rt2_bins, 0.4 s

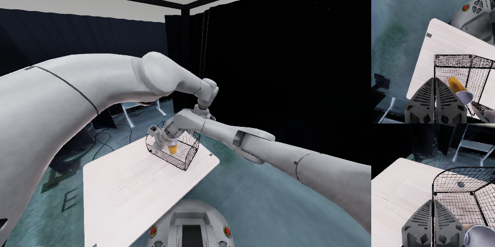R 502 247 119, 28 50 -82, 87 -49 0, 5. L 588 -18 177, 12 20 -97, -87 49 -1, 4. Base. Camera 51 26 693, 79 0 -62, 0 -100 0

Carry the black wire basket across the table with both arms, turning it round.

0 169 118 124 127 128 90 255 129 110 127 128 128 90 255 128 128 128
